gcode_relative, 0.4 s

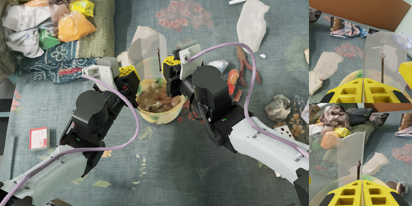R 385 16 199, 80 54 -26, 50 -84 -20, 0. L 363 108 195, 91 -39 -15, -31 -86 40, 0. Camera 1 7 875, 37 6 -93, 3 -100 -5

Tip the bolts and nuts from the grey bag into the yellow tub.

T1 G91 G1 X2.4 Y14.4 Z14.1 A-13.6 B0.7 C-1.8 S0.0
T2 G91 G1 X5.9 Y10.2 Z-5.8 A-13.3 B0.7 C-1.8 S0.0
